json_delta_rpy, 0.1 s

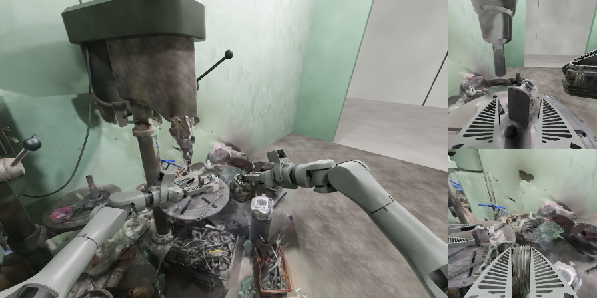R 700 -98 107, 73 47 -50, 51 -86 -6, 34. L 730 140 42, 72 -66 -24, -68 -74 0, 81. Base. Camera 29 25 546, 91 -1 -42, 0 -100 1

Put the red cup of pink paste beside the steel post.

{"right": {"grip": 0.00}, "left": {"position": {"x": 1.3, "y": -1.4, "z": -0.4}}}
